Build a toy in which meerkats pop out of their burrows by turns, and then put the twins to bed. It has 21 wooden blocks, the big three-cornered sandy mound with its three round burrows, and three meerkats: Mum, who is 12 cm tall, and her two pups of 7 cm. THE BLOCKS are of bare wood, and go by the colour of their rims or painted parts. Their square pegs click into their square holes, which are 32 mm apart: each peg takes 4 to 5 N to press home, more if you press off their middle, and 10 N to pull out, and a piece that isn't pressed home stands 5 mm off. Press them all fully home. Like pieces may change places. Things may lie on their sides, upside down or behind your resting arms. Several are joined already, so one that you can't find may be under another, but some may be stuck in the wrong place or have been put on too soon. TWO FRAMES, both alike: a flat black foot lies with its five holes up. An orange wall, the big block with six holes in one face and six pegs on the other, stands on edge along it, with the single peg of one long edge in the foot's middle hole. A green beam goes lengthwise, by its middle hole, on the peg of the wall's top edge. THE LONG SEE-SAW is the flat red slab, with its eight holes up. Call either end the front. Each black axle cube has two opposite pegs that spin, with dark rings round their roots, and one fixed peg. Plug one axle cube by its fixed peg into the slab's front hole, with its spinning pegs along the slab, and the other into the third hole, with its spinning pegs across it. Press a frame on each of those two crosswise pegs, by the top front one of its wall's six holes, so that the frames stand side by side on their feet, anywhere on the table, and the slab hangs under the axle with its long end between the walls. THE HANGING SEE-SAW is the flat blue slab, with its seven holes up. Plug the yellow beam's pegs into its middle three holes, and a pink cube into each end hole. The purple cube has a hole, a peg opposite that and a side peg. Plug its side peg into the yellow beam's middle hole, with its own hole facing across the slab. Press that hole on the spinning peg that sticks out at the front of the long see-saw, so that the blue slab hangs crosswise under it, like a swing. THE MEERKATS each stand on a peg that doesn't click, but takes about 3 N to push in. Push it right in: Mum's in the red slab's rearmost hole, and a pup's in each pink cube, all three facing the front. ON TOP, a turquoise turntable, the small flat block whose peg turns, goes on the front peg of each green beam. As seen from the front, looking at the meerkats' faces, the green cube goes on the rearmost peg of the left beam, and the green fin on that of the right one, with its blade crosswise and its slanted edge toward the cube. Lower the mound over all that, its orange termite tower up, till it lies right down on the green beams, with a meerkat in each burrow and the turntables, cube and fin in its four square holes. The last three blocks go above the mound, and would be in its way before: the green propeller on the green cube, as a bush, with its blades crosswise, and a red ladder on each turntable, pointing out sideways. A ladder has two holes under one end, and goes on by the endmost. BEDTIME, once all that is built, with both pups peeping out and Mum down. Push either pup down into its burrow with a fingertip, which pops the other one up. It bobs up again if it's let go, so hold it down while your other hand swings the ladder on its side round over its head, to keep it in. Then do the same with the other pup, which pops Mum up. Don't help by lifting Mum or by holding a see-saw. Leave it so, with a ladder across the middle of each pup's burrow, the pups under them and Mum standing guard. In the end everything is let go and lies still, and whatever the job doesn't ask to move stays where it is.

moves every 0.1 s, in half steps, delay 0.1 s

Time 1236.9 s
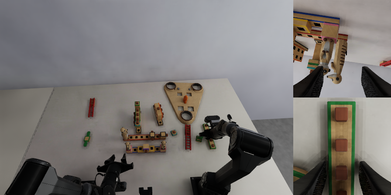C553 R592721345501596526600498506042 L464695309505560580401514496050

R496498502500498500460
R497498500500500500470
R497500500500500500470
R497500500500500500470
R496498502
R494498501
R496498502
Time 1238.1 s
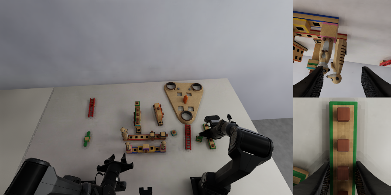C553 R591721345501596526600498505031 L464694310503561579401513495050

R495430511502496501490 L498394533478490486500
R483414534 L500382544484494481500
R469412554500492503490 L504378550490498476500
R460426560499494502490 L518398554501500474500
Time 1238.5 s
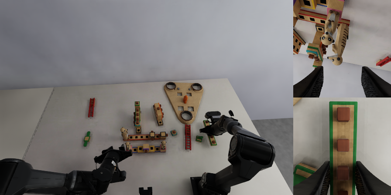C553 R590712349499596527600499507031 L464678316504569573402518488050

R456438557499494502490 L532416555509500474500
R459454547 L541434552511502474500
R455464546497494500490 L558446556516504474500
R449466547497494500490 L567460561518504476500
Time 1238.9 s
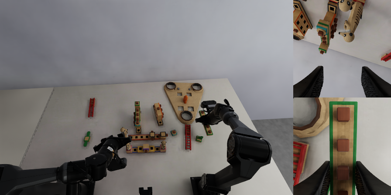C553 R583702359498596528600500510031 L467666325509566575405529486050

R445466549497494500490 L575470564518502476500
R462476532 L557476544514502481500
R459478530 L560484543511504481500
R449480533496496499490 L567492548510506480500
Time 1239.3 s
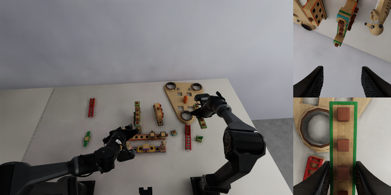C553 R575698367496596527599500512031 L476664333514559580408538489050

R438476542 L578496556511508478500
R456480527 L562492540508508481500
R453482525498498499490 L561500539506508482500
R444482526 L565508544503510482500
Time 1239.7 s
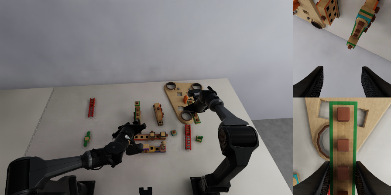C553 R567696373496596526599500514031 L485666341520554582411544493050

R432480533498496499490 L574518551501510481500
R450484521 L559508535502510484500
R447484519 L555516532499510484500
R439484520500498497490 L555524537498510486500
